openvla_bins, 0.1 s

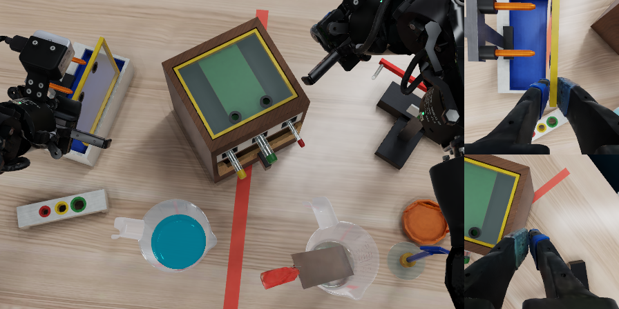R 100 -142 658, -40 -14 91, 70 -69 20, 0. L -201 -53 711, 16 -19 97, 94 31 -9, 5. Camera 818, 0 -29 -96

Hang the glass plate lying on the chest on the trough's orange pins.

128 128 128 128 128 128 0 127 127 129 128 128 128 0
